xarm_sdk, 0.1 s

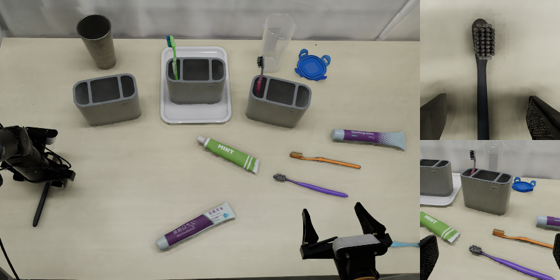R 177 -277 189, 95 13 -29, 15 -99 4, 99. L 282 353 14, 0 0 -100, -13 -99 1, 65. Camera 0 -8 879, 43 -3 -90, 2 -100 5
right.set_servo_cartesian([176.9, -277.1, 189.2, 171.2, -73.2, 16.8])
right.set_gripper_position(850)
left.set_servo_cartesian([282.1, 352.7, 13.6, 179.7, 0.2, -7.6])
left.set_gripper_position(560)

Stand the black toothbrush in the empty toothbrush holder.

right.set_servo_cartesian([176.9, -277.1, 189.2, 171.0, -73.2, 17.0])
left.set_servo_cartesian([287.1, 353.5, 14.8, 180.1, -0.3, -7.4])
left.set_gripper_position(553)
